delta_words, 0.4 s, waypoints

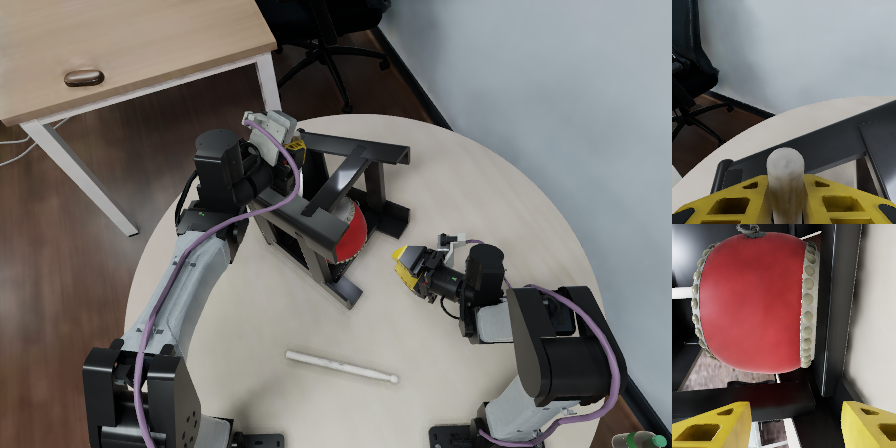R 108 805 372, -80 26 54, 22 96 -15, 40. L -88 586 500, 54 25 81, 82 6 -56, 13. Camera 889, -2 87 50, 100 2 0

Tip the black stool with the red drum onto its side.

R up 1 close 1 L right 8 down 27 near 7 tipright 1 close 13
